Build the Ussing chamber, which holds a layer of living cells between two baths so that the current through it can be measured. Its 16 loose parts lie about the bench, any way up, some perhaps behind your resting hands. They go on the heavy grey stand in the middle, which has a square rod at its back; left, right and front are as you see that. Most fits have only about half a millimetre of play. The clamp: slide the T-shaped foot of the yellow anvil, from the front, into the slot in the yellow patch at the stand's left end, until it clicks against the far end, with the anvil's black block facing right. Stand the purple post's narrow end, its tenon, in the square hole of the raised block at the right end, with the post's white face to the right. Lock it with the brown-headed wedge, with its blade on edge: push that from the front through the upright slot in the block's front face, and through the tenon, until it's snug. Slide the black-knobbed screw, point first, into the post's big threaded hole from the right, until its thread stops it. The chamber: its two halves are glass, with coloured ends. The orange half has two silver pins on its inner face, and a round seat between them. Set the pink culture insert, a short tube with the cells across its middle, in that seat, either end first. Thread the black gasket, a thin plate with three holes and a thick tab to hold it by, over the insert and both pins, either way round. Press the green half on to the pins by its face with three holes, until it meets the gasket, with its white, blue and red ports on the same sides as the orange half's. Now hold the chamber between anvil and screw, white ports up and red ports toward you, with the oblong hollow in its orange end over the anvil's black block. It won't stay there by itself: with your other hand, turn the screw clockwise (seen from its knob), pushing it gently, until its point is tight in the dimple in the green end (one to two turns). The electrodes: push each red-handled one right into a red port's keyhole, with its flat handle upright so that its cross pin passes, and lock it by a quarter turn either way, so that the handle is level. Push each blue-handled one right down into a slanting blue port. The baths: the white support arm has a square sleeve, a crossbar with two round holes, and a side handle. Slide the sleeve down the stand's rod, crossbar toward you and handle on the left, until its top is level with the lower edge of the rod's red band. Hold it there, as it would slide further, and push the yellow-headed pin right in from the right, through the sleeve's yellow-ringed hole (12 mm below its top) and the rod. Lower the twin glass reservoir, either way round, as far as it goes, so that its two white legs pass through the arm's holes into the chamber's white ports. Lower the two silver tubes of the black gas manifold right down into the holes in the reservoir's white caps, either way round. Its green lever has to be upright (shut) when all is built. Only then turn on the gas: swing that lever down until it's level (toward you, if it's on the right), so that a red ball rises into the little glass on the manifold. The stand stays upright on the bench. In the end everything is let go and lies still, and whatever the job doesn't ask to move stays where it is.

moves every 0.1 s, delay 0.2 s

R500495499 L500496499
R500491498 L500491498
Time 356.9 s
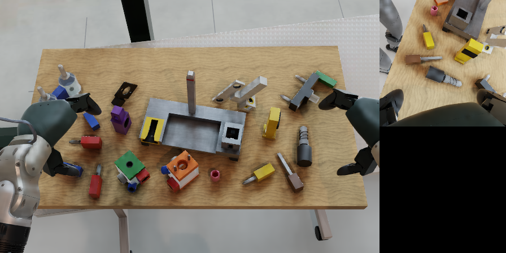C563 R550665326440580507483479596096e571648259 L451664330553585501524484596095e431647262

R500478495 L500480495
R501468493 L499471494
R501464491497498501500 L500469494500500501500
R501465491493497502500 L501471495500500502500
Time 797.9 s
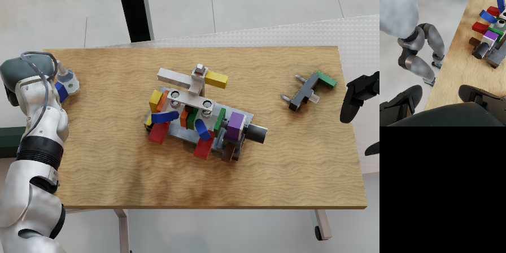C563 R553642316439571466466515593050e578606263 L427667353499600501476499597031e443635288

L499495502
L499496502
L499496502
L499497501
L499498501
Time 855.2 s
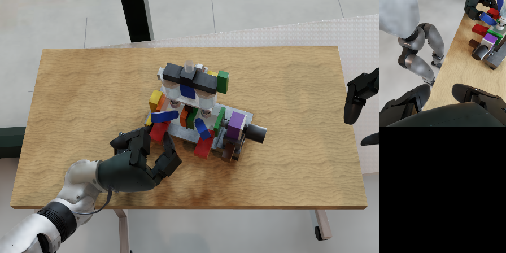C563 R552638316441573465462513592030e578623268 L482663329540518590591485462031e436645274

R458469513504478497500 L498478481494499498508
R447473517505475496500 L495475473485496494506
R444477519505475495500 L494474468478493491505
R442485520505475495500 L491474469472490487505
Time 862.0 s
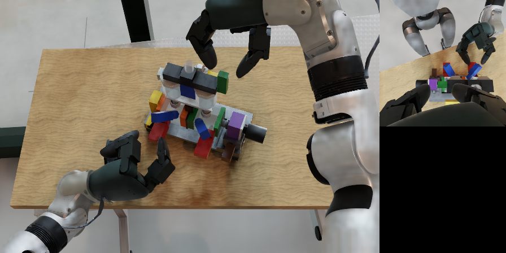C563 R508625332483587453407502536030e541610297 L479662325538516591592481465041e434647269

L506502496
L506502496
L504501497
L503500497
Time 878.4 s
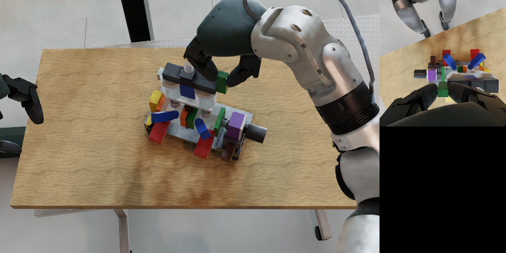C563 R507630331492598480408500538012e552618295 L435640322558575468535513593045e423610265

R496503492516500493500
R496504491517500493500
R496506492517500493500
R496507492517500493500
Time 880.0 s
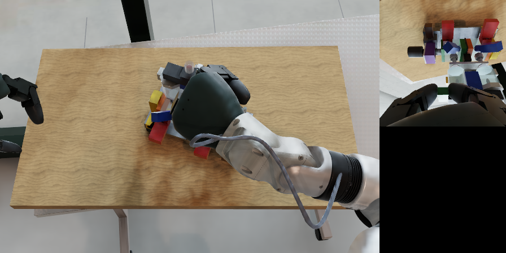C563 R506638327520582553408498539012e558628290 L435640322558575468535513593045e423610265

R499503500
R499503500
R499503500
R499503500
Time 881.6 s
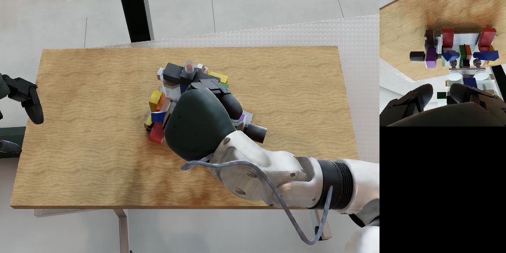C563 R505636321520585549410497543023e557629291 L435640322558575468535513593045e423610265

R535487492478515520505
R542492494476516521505
R543495495476516521505
R545497497476516521505
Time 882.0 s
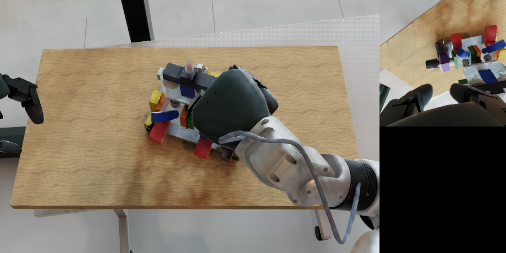C563 R517633317506597522421491561024e563629286 L435640322558575468535513593045e423610265

R546498498477516522505
R547500499477515522505
R547501499478515522505
R546503500479514521505
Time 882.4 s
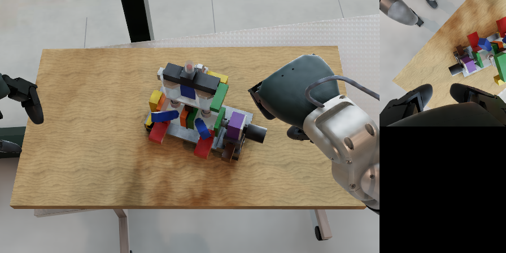C563 R533635316483598493439495579024e571631277 L435640322558575468535513593045e423610265

R545505501479515521505
R541507501480514520505
R537509500481513519500
R528510500484511516500
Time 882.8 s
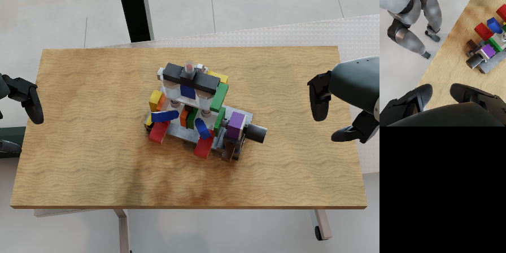C563 R546638316459588475454504589024e575633271 L435640322558575468535513593045e423610265

R520510500486509513500
R511507499491506509500
R505505499494504507500
R501501498497501504500
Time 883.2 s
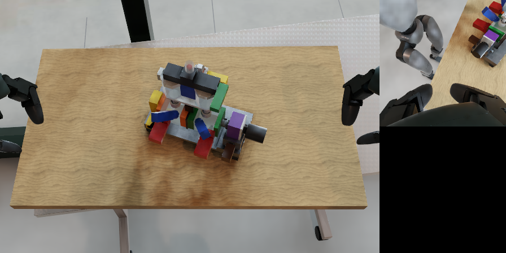C563 R553642316443575467465514593024e575634269 L435640322558575468535513593045e423610265

R500498499
R499497498
R499497498
R499496498
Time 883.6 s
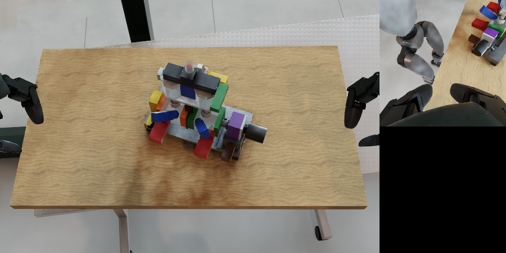C563 R554643316440573467467515593024e575634269 L435640322558575468535513593045e423610265

R498496498
R499496499
R500497500
hold
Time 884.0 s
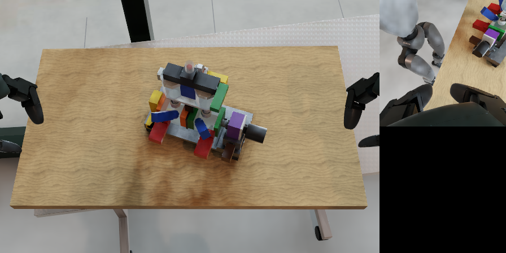C563 R553643316440572466466515593024e575634269 L435640322558575468535513593045e423610265

hold
hold
hold
hold
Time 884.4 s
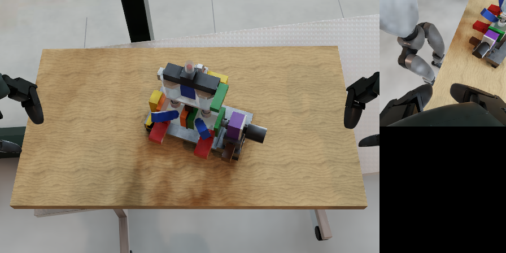C563 R554642316440572466465515593024e575634269 L435640322558575468535513593045e423610265

hold
hold
hold
hold
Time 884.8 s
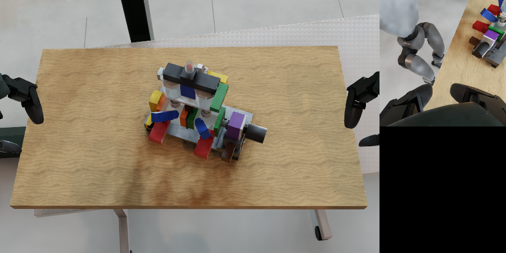C563 R554642316440572466465515593024e575634269 L435640322558575468535513593045e423610265

hold
hold
hold
hold
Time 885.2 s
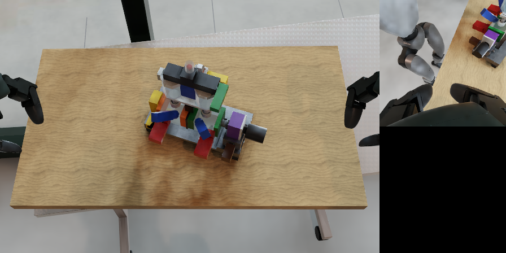C563 R554642316440572466465515593024e575634269 L435640322558575468535513593045e423610265

done
